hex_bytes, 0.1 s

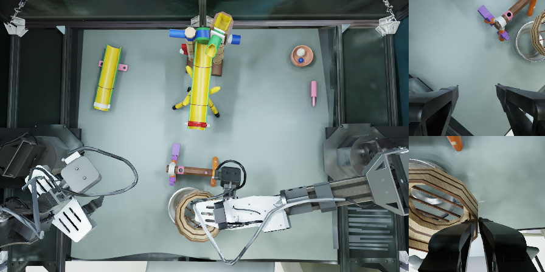R 54 745 -169, -1 97 -25, 100 -1 -9, 3. L -241 592 -74, 23 96 13, 68 -6 -73, 42. Camera 854, 0 100 7, 100 0 0

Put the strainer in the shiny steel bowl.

8057D080B800800800FFF8008008008008008004E7
